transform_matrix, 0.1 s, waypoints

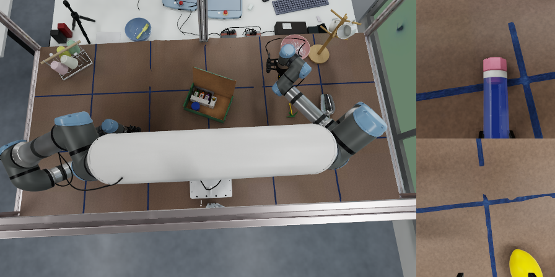R 596 -475 134, 1 -13 -99, 99 -13 2, 72. L 257 463 19, -4 -25 -97, -99 17 0, 30. Camera -148 13 1628, 24 0 -97, -5 -100 -1
right matrix: 0.136 0.991 0.006 0.596 0.983 -0.134 -0.129 -0.475 -0.127 0.024 -0.992 0.134; gripper: 0.072
left matrix: -0.161 -0.986 -0.041 0.257 -0.953 0.166 -0.255 0.463 0.258 -0.002 -0.966 0.019; gripper: 0.030

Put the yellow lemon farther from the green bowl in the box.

right matrix: -0.266 0.963 0.036 0.651 0.954 0.268 -0.136 -0.530 -0.141 -0.001 -0.990 0.133; gripper: 0.078
left matrix: -0.162 -0.986 -0.045 0.257 -0.954 0.168 -0.248 0.463 0.252 0.003 -0.968 0.019; gripper: 0.000
